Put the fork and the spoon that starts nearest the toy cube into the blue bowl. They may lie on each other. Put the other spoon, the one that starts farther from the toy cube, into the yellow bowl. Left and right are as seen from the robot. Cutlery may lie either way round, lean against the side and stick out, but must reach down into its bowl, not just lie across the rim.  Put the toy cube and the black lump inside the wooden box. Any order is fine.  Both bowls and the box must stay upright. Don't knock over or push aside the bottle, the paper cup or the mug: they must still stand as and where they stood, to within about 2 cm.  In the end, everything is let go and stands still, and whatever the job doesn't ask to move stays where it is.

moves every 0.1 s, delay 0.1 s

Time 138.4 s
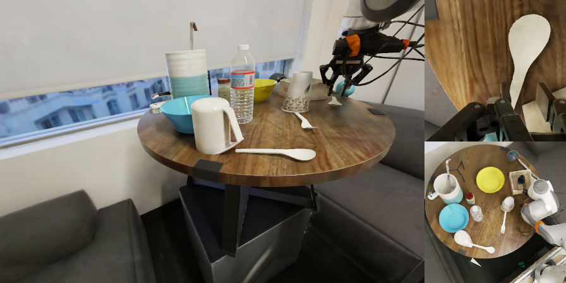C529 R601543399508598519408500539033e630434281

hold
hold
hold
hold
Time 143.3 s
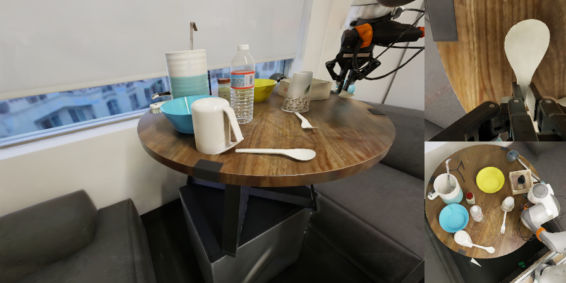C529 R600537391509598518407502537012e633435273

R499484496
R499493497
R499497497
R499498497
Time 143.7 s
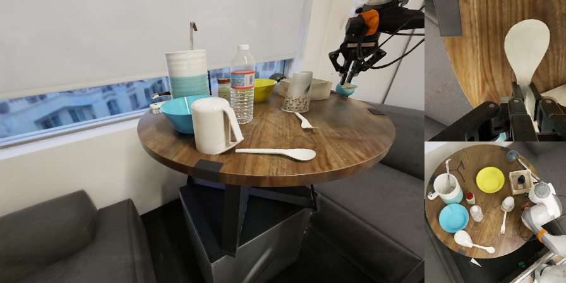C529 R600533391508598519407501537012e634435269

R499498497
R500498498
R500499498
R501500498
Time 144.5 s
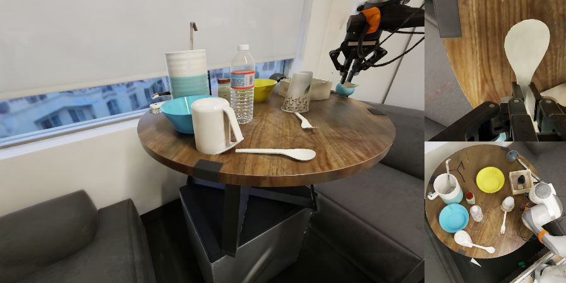C529 R600532390508598519407500538012e635435268

hold
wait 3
R495490502
R490480502
R474462502499500500490
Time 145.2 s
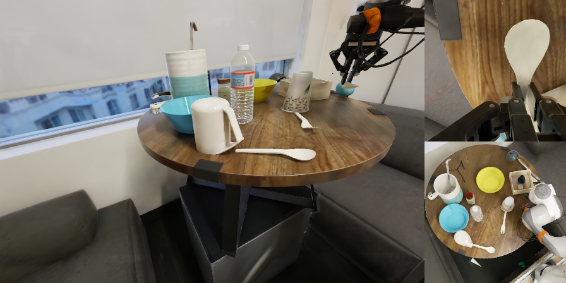C529 R600532390508598519408500538012e635435268

R459448502497501501490
R444440502495501501490
R435440502494502502490
R429446502493503502490
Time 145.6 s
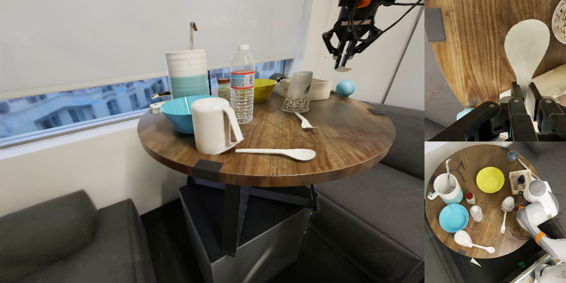C529 R588518388506598518408499538012e634435267

R425454503492503502490
R422462502491503501490
R419467502490503501490
R417471500489504502490
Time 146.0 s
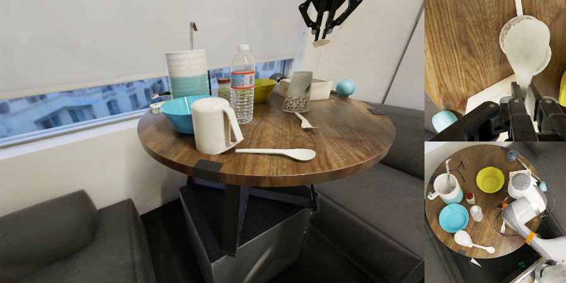C529 R567502383503599513409498541012e630435273

R415474499489504502490
R414478497489504503490
R413481496490504503490
R412486494490504503490
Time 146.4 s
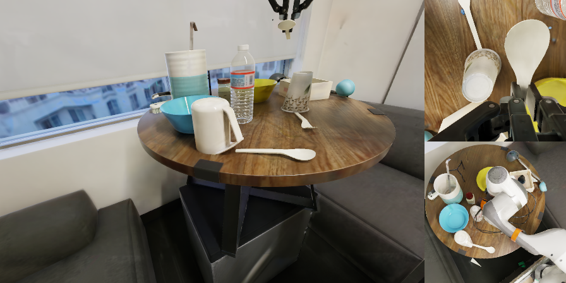C529 R539493377500600504410498544012e620435286

R411489493490504503490
R411496491489504503490
R410501490489505503490
R412511489490505503490
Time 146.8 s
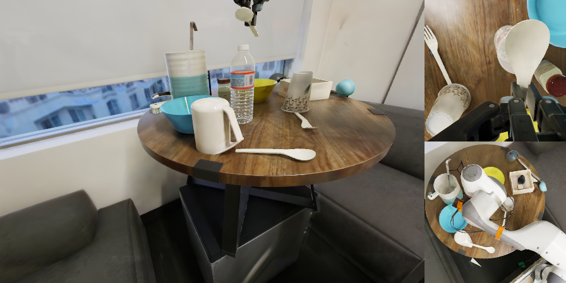C529 R517491371496600497411498546012e611437295

R413520488490504503490
R422537488491504503490
R430550487491504503490
R446562491492504503490
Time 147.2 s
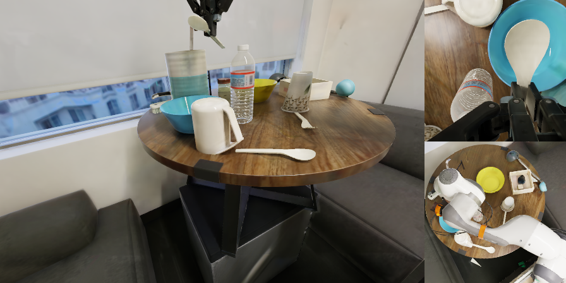C529 R494497363493599489413499549012e599443305

R459568494493504503490
R474568497495504503490
R485567498496503503490
R494561498497503502490
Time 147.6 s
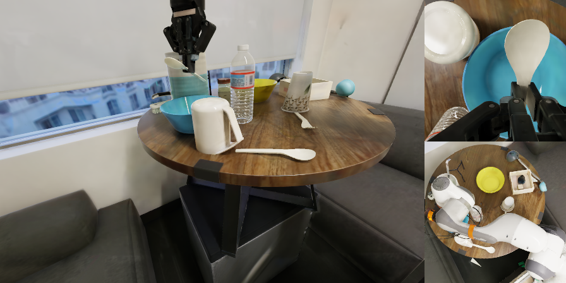C529 R481517359490598482414501552012e592448309

R499555499498502501490
R502547501
R502541503
R502533504
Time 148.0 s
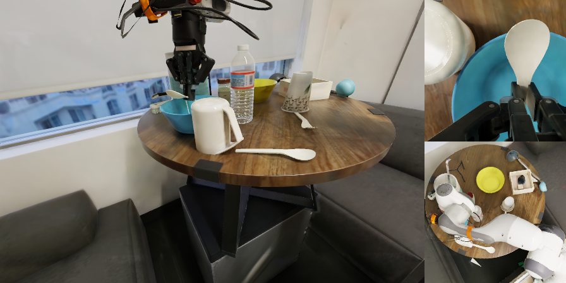C529 R481531357489597480415502553012e591449310

R502527505
R501519506
R500513507
R500510507500500502516
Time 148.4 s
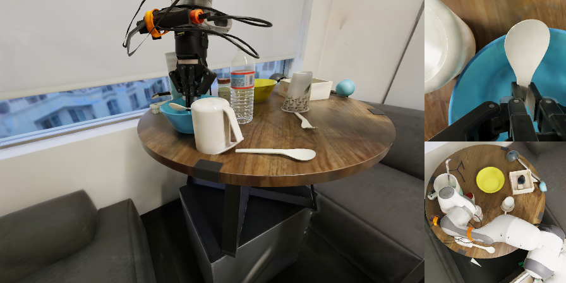C529 R482536357489597480416502554012e591449310

R499508507500500502516
R500508507500499501516
R501508507500499501507
R500507506
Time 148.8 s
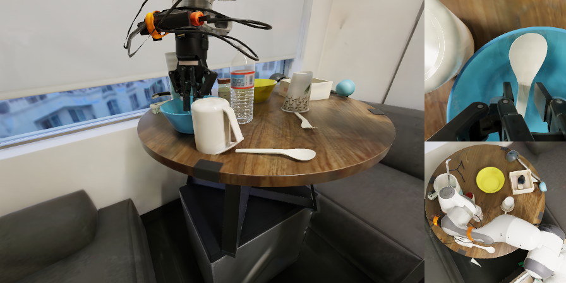C529 R482536357489597480416501554028e591449310

R499506504
R498504502
R498502500
hold
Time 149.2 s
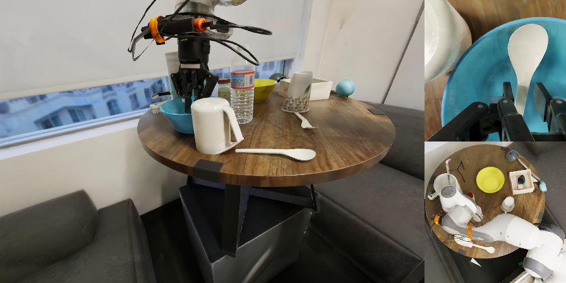C529 R482538359488597480415501553028e591449311

R499498499
hold
hold
R500498501
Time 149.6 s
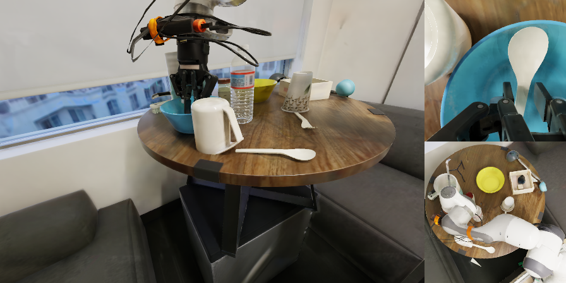C529 R481538358488597480415500553028e591449311

R500498501
R500498501
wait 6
R501492499
R502484499
R508467498501498499500
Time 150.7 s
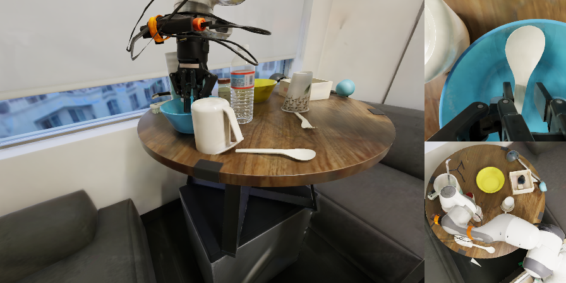C529 R481537359488597481415500553028e591449310

R515452496502497498500
R533445490503494497500
R548444484504492497500
R564457475505491496500
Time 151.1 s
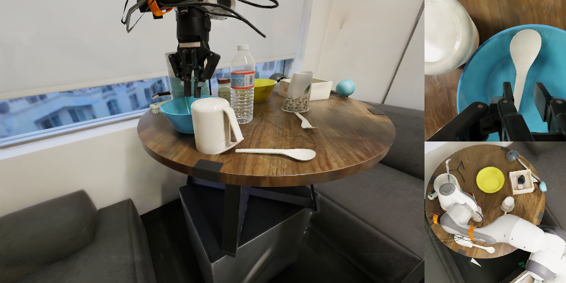C529 R484525358489598481413500550028e595446307

R576471467506490496500
R586489462507489495508
R591501461507489495508
R595514468507489496506
